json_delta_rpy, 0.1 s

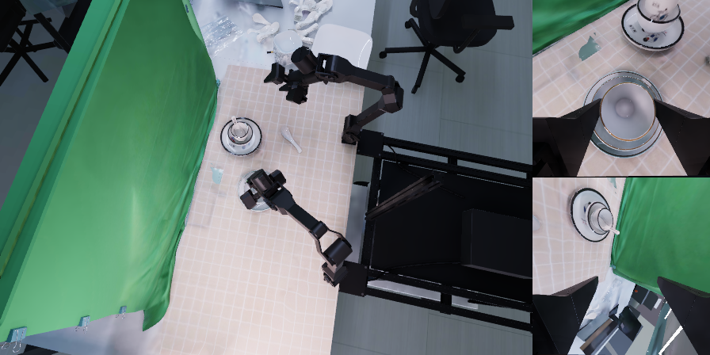R 353 -305 315, 78 -2 -62, 61 24 76, 85. L 356 20 85, 41 -38 -83, -66 -75 1, 68. Camera 258 353 1322, 5 -29 -96, -98 -19 0

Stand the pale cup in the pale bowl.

{"right": {"grip": 1.00}, "left": {"grip": 0.39}}
